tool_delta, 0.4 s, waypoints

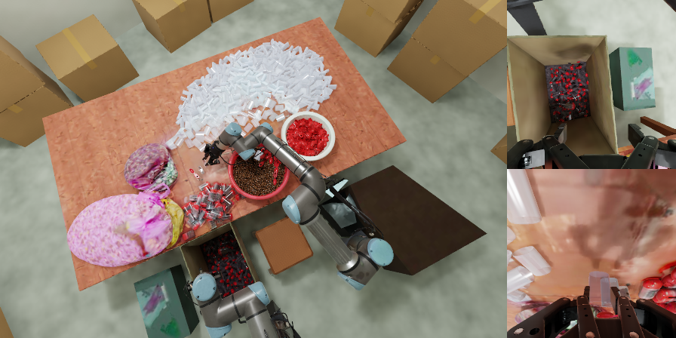R -278 1289 438, -59 75 -31, 45 0 -89, 34. L -219 1132 -166, -20 98 -7, -92 -21 -32, 87. Camera 1349, 0 96 29, 100 0 0

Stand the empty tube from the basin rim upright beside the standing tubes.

R504500505500500499478 L500500499500500500501
